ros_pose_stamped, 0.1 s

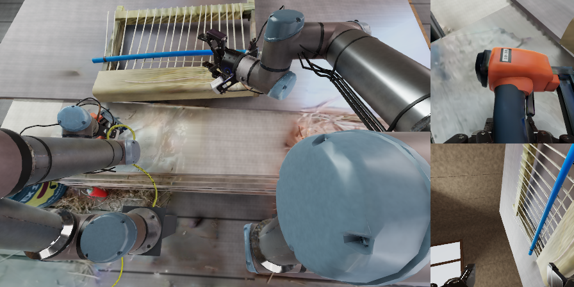R 576 77 379, 60 77 -22, -25 -8 -96, 88. L 364 540 108, 18 38 -91, 83 -55 -6, 43. Camera 75 -2 866, 34 4 -94, 5 -100 -2
right_pose: {position: {x: 0.5757, y: 0.0773, z: 0.3788}, orientation: {x: -0.719, y: 0.306, z: -0.158, w: 0.603}}
right_gripper: {position: 0.0876}
left_pose: {position: {x: 0.3637, y: 0.5405, z: 0.1081}, orientation: {x: -0.864, y: -0.455, z: -0.173, w: 0.127}}
left_gripper: {position: 0.0435}

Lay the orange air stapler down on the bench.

right_pose: {position: {x: 0.5757, y: 0.0773, z: 0.3787}, orientation: {x: -0.719, y: 0.306, z: -0.158, w: 0.603}}
left_pose: {position: {x: 0.3636, y: 0.5405, z: 0.0871}, orientation: {x: -0.864, y: -0.456, z: -0.172, w: 0.127}}
left_gripper: {position: 0.0036}
